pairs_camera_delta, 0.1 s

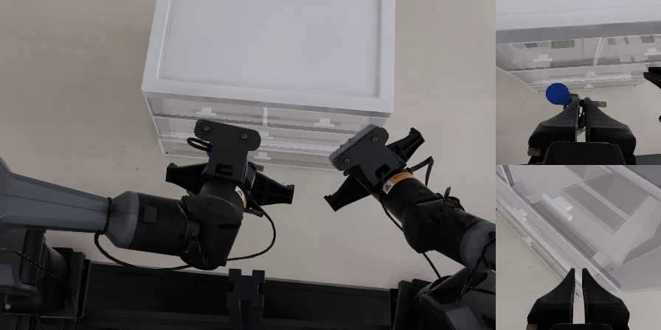R 159 -25 928, -33 -44 83, 78 -62 -2, 8. L -13 0 838, 13 -32 94, 98 18 -7, 5. Camera 978, 0 -34 -94

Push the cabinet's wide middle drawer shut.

R: position x=+2 y=-5 z=+4 rotation rx=+0.8 ry=+0.6 rz=+1.2 grip=-1 | L: position x=+0 y=+0 z=+0 grip=-5
